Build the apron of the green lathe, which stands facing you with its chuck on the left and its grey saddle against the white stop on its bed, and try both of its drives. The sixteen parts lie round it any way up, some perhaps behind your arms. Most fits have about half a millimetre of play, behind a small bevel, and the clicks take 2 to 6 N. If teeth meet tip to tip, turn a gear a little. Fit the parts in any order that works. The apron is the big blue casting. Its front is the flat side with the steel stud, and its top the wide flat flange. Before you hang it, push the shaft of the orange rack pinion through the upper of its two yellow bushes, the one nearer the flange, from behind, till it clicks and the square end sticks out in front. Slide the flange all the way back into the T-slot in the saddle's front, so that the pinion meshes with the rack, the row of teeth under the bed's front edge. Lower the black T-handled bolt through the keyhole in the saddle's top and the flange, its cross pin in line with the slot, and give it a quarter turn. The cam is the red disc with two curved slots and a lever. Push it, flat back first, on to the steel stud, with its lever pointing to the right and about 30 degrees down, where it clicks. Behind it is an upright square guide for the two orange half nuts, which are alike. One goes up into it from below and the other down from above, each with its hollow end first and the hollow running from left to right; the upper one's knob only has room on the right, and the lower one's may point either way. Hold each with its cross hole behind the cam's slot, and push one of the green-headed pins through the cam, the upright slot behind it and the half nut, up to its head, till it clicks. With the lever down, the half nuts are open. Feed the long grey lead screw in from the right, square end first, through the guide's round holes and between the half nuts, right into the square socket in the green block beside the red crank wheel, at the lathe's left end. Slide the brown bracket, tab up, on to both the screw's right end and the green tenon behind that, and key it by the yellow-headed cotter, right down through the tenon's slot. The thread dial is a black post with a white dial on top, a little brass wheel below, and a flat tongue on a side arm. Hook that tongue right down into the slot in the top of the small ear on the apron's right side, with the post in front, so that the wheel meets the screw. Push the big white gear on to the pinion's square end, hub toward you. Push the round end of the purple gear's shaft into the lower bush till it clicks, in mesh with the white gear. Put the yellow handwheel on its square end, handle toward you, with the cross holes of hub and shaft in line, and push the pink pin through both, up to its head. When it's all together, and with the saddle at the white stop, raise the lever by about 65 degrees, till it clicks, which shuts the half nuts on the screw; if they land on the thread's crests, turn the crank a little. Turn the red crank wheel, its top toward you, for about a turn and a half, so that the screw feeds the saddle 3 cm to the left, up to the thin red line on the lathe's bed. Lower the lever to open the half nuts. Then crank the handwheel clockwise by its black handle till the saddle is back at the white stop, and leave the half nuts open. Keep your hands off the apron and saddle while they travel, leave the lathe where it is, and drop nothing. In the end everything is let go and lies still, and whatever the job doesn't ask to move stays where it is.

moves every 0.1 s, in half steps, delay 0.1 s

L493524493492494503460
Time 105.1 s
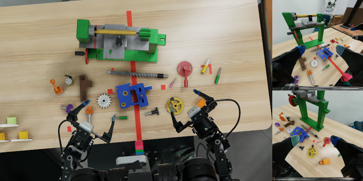C585 R539816270445539574579495561095e575781178 L473806260554522581584495446095e444782164

L483548488483488506460
R498498502 L476568481475482507460
L476574477471480507471
L486552482479486506483
